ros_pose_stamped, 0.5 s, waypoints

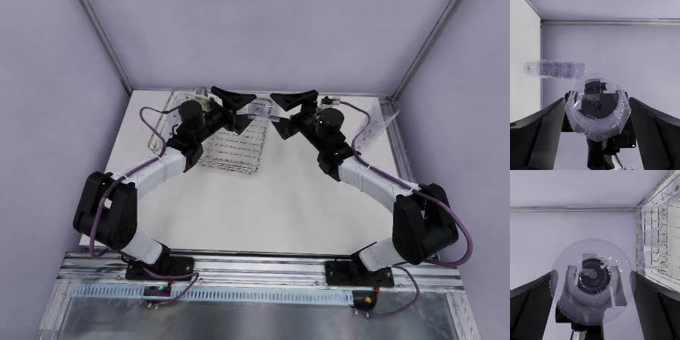R 401 -33 303, 82 58 -2, -3 0 -100, 85. L 401 37 303, 74 -67 -1, 2 1 100, 71. Camera -150 14 889, 50 1 -87, 3 -100 1
right_pose: {position: {x: 0.4008, y: -0.0327, z: 0.3030}, orientation: {x: -0.633, y: 0.333, z: -0.318, w: 0.623}}
right_gripper: {position: 0.0851}
left_pose: {position: {x: 0.4008, y: 0.0375, z: 0.3030}, orientation: {x: 0.648, y: 0.293, z: 0.278, w: 0.646}}
left_gripper: {position: 0.0714}

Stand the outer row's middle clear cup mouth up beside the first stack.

right_pose: {position: {x: 0.3999, y: -0.0326, z: 0.3043}, orientation: {x: -0.632, y: 0.331, z: -0.320, w: 0.623}}
right_gripper: {position: 0.0682}
left_pose: {position: {x: 0.4008, y: 0.0375, z: 0.3032}, orientation: {x: 0.648, y: 0.293, z: 0.278, w: 0.646}}
left_gripper: {position: 0.0822}
